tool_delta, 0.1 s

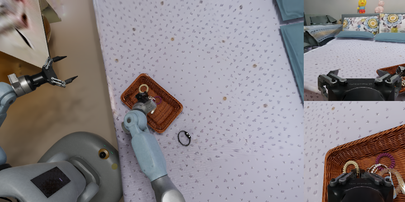R -32 1143 203, 12 81 57, 62 39 -69, 8. L -353 918 282, 83 29 48, 50 0 -86, 104. Camera 1166, 0 99 13, 100 0 0

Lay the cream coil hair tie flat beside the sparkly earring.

R500499501500500500515
